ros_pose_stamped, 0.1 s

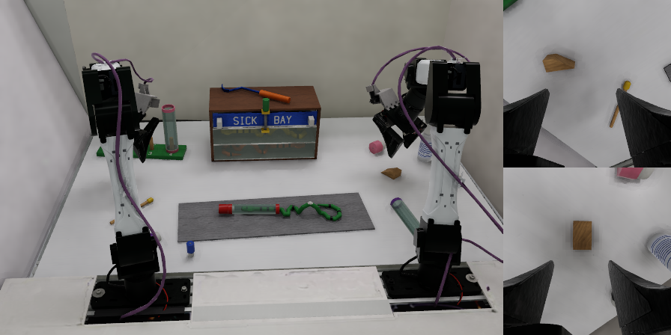R 420 -345 94, 31 24 -92, 62 -78 0, 69. L 418 375 101, 30 -27 -91, -59 -81 5, 84. Camera -765 120 822, 83 -5 -55, -5 -100 0
right_pose: {position: {x: 0.4198, y: -0.3452, z: 0.0936}, orientation: {x: -0.925, y: -0.322, z: -0.191, w: 0.064}}
right_gripper: {position: 0.0688}
left_pose: {position: {x: 0.4181, y: 0.3752, z: 0.1006}, orientation: {x: 0.932, y: -0.297, z: 0.187, w: 0.088}}
left_gripper: {position: 0.0835}

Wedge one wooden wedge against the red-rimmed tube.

right_pose: {position: {x: 0.4139, y: -0.3527, z: 0.0810}, orientation: {x: -0.935, y: -0.313, z: -0.154, w: 0.060}}
right_gripper: {position: 0.0702}
left_pose: {position: {x: 0.4290, y: 0.4039, z: 0.0907}, orientation: {x: 0.954, y: -0.249, z: 0.161, w: 0.045}}
left_gripper: {position: 0.0838}
